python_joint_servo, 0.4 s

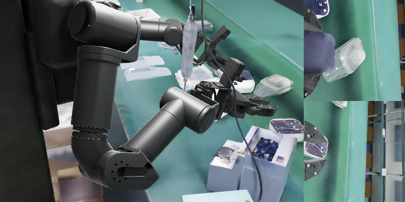R joints 22 -22 -7 -136 -34 34 -29, 477 -338 155, 93 -20 -30, -21 -98 0, 34. L joints -55 12 -58 -58 50 30 8, 702 -10 60, 72 -40 -56, -49 -87 0, 82. Camera -357 -933 754, 48 71 -51, 83 -56 0
right.servo_j([0.390, -0.391, -0.123, -2.369, -0.591, 0.586, -0.499])
right.gripper.move(0.034)
left.servo_j([-0.966, 0.206, -1.016, -1.015, 0.881, 0.529, 0.132])
left.gripper.move(0.082)

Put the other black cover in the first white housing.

left.servo_j([-0.989, 0.148, -1.030, -0.886, 0.851, 0.477, 0.084])
left.gripper.move(0.070)
